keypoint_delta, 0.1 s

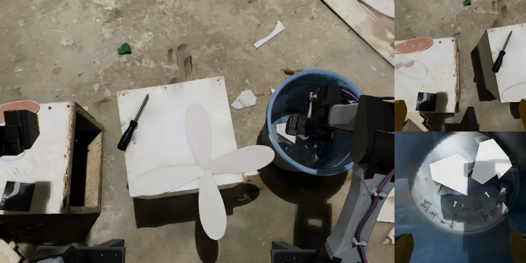R 348 1008 232, 2 100 9, 98 0 -19, 81. L -328 503 131, 0 89 46, 100 0 0, 93. Camera 1174, 0 97 22, 100 0 0

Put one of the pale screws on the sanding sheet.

R505512502497498513506499511 L500500500
